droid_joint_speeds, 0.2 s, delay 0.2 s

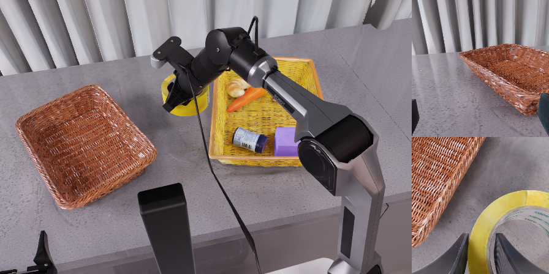R joints 22 109 -107 17 62 -29, 431 -61 159, 39 44 -81, 73 -69 -2, 22. L joints -3 0 1 4 7 -4, 186 279 118, 100 -6 -2, -6 -100 -5, 101. Camera -160 1 698, 64 -14 -75, -25 -97 -3

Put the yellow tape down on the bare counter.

[0.02, -0.01, 0.45, 0.13, -0.40, -0.20, 1.00, 0.00, 0.00, 0.00, 0.00, 0.00, 0.00, 0.00]
